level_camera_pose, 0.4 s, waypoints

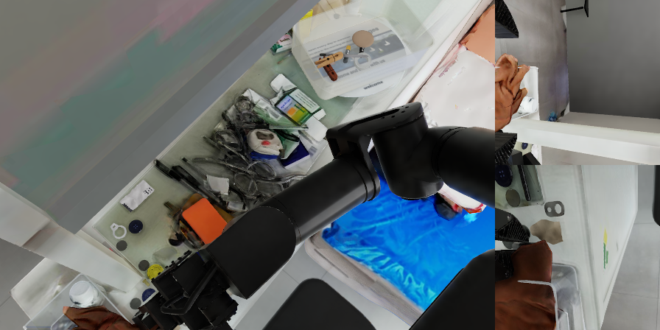R -176 756 48, -49 87 -8, -60 -40 -69, 8. L -197 601 -89, -65 25 72, 74 -1 67, 105. Camera 773, 0 91 40, 100 0 0
R456689262451587492440460431008 L451650228435525572574499567105

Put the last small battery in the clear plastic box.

R461678269453588494439463430000
